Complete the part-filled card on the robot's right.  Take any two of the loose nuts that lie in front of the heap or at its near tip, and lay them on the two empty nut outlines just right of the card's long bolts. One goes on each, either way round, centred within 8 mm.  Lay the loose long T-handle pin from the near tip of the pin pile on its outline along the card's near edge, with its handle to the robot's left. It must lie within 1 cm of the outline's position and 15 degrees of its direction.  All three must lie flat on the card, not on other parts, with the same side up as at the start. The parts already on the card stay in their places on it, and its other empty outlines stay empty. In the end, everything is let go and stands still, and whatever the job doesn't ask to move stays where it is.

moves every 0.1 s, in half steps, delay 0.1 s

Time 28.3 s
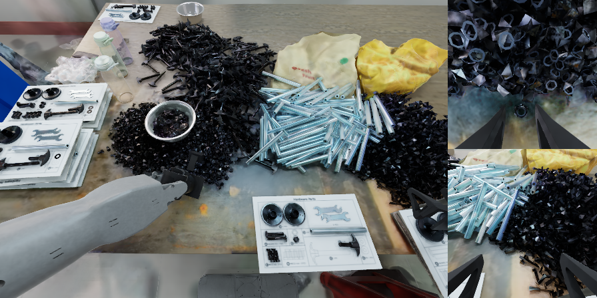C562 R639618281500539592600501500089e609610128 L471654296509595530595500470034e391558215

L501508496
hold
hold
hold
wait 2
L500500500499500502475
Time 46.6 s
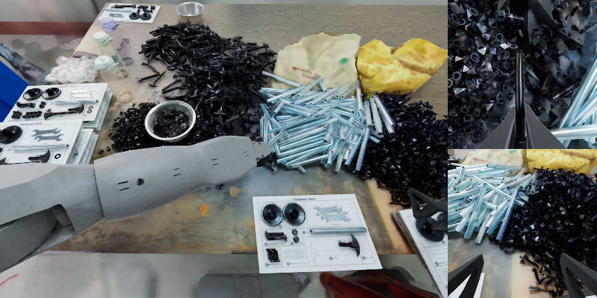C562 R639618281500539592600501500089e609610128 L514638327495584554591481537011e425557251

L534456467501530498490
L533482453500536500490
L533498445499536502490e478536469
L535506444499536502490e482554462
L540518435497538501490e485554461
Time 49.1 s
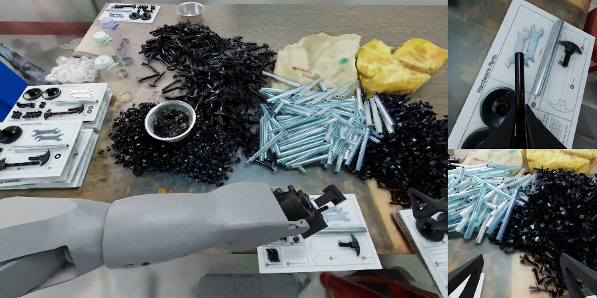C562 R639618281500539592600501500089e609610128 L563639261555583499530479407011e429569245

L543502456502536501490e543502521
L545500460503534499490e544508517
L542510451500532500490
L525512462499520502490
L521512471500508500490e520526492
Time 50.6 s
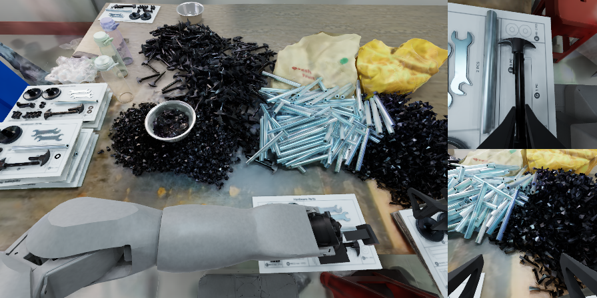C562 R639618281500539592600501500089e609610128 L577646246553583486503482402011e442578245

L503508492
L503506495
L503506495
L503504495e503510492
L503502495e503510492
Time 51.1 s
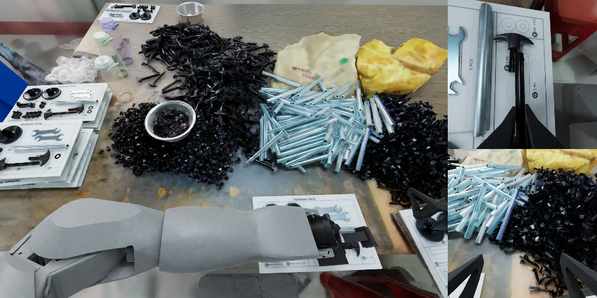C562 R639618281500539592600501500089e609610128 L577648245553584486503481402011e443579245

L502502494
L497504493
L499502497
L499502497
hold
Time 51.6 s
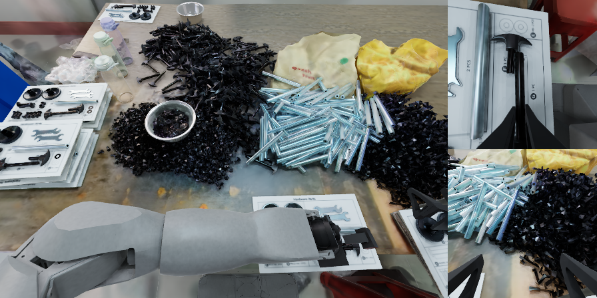C562 R639618281500539592600501500089e609610128 L578648244553584485503481402011e443580244

hold
L503508495
L505514492
L508518488
L508516488500498500490
L507514490e505520484
L505516489
L504516491
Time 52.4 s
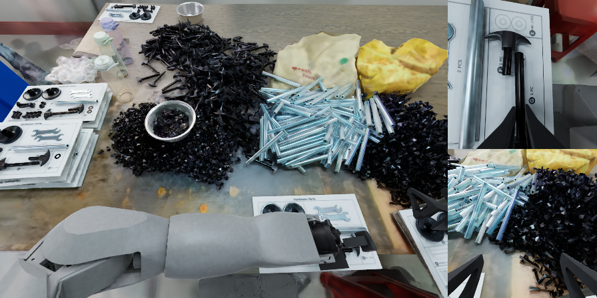C562 R639618281500539592600501500089e609610128 L579652242553584486504481402011e444583242

L504512493
L504506498
L504504498
L503502499
Le499510490
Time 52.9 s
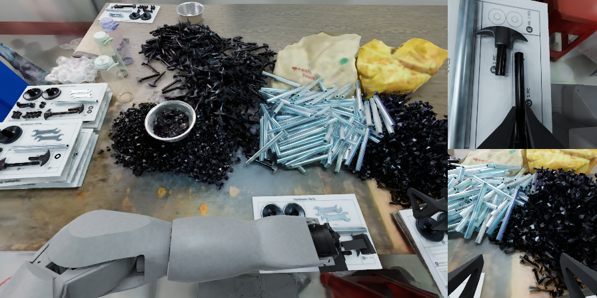C562 R639618281500539592600501500089e609610128 L579654241552584485504480402011e445585241

Le499510490
L499504497
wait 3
L498502499
L497504498
L498502499500500500517
L499502497500500500517
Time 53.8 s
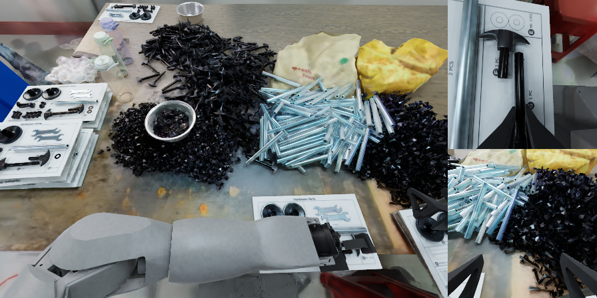C562 R639618281500539592600501500089e609610128 L580654241553584486504481402012e445586240

L499502497500500500514
hold
hold
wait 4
L500484500
L500468500
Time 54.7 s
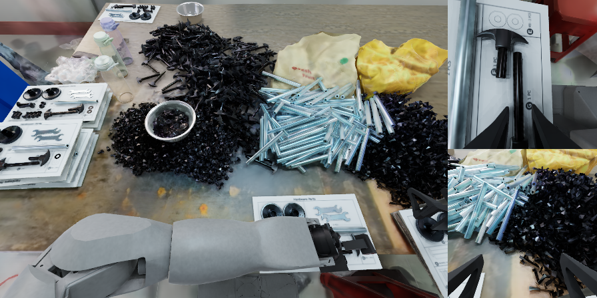C562 R639618281500539592600501500089e609610128 L580654241553584486504481402026e445585240

L485444505500500500540
L469428511500500500540
L444430520500498500540
L429440528502498501530
L432458523502498501519
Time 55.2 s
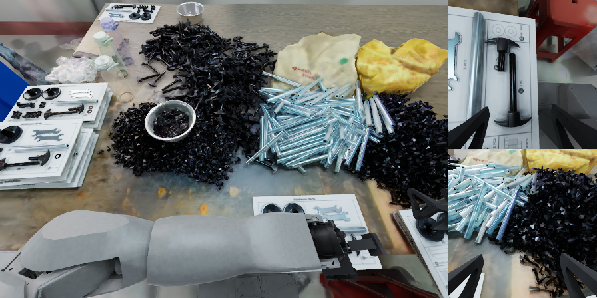C562 R639618281500539592600501500089e609610128 L574640241554583485503481402077e438581241

L444468520502498501507e447452511
L461476513e464456515
L472478510
L487482513
L494492506
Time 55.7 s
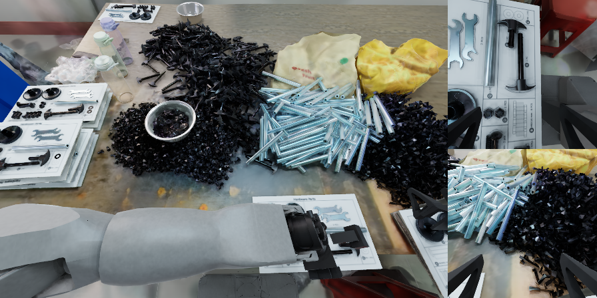C562 R639618281500539592600501500089e609610128 L562633245553584487504482402088e427572242

hold
hold
hold
hold
hold
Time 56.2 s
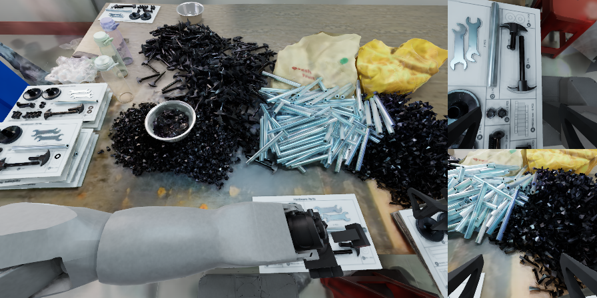C562 R639618281500539592600501500089e609610128 L562633245553584487504482402089e427572242

hold
hold
hold
hold
hold
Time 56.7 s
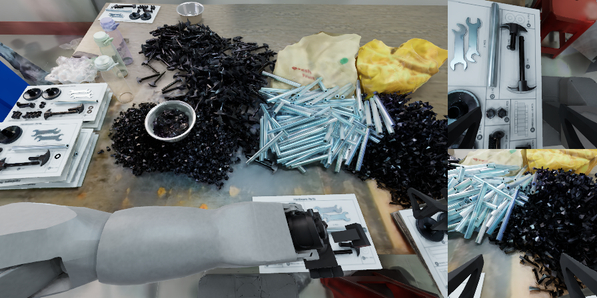C562 R639618281500539592600501500089e609610128 L562633245553584487504481402089e427572242

hold
hold
hold
hold
hold
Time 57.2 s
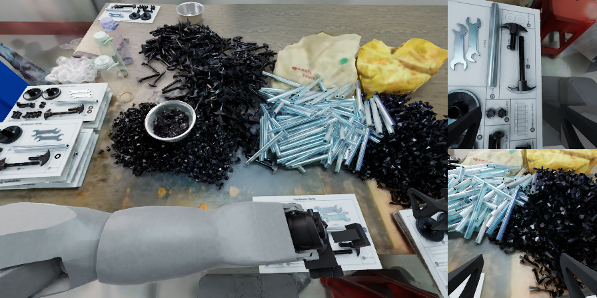C562 R639618281500539592600501500089e609610128 L562633245553584487504481402089e427572242

done
